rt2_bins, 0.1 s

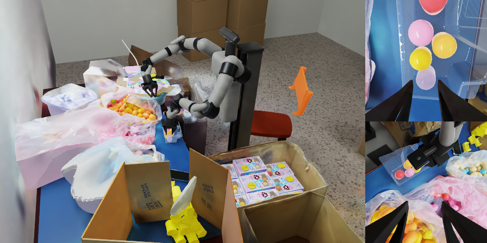R 390 -220 249, -10 68 -73, 67 59 46, 47. L 348 -42 65, 4 -7 -100, -99 13 -5, 36. Camera 856 1552 1296, -29 -77 -56, -94 35 0

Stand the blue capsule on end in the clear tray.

0 128 128 128 128 128 128 120 132 131 139 126 127 128 154
